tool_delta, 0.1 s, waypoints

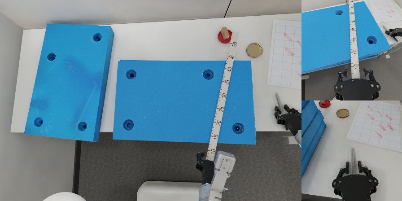R 426 879 126, -11 65 75, 99 0 15, 29. L 122 751 -42, 17 72 68, 97 0 -25, 43. Camera 894, -11 98 19, 99 11 0

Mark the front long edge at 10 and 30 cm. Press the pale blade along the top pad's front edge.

R497499501500499500471 L500500499500500500457
